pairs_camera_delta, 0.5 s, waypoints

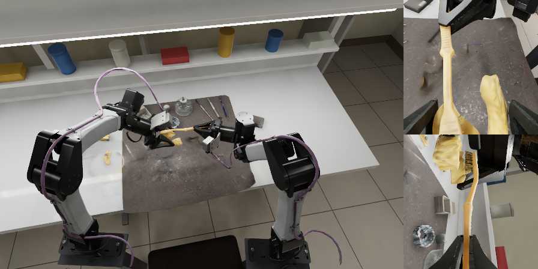R -17 -22 911, -96 -19 21, -1 -72 -69, 5. L -114 9 893, 80 32 50, 8 77 -64, 62. Camera 924, 2 -54 -84

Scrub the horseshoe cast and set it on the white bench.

R: position x=-4 y=+20 z=-15 rotation rx=+0.0 ry=+0.2 rz=-0.1 grip=-5 | L: position x=+2 y=-4 z=-3 rotation rx=+3.7 ry=+1.6 rz=+1.7 grip=-40
